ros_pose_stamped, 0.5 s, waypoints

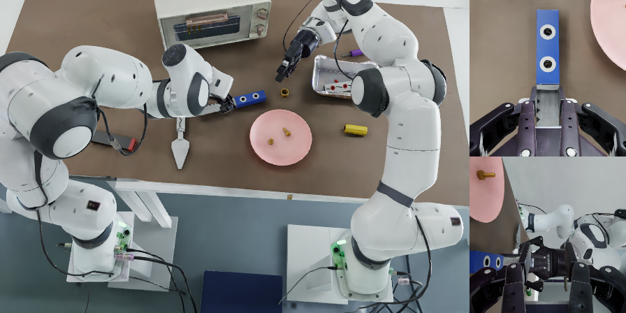R 470 -113 128, -85 52 -2, -1 3 100, 40. L 418 36 27, 16 -41 -90, -94 -35 -1, 30. Camera -223 -1 1111, 38 1 -92, 7 -100 2
right_pose: {position: {x: 0.4696, y: -0.1133, z: 0.1284}, orientation: {x: 0.343, y: -0.627, z: -0.605, w: 0.350}}
right_gripper: {position: 0.0404}
left_pose: {position: {x: 0.4179, y: 0.0358, z: 0.0271}, orientation: {x: 0.801, y: -0.554, z: 0.187, w: 0.125}}
left_gripper: {position: 0.0296}

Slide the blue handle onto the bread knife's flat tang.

right_pose: {position: {x: 0.4677, y: -0.1133, z: 0.1294}, orientation: {x: 0.342, y: -0.628, z: -0.605, w: 0.350}}
right_gripper: {position: 0.0406}
left_pose: {position: {x: 0.4241, y: 0.0313, z: 0.0133}, orientation: {x: 0.796, y: -0.560, z: 0.190, w: 0.127}}
left_gripper: {position: 0.0002}
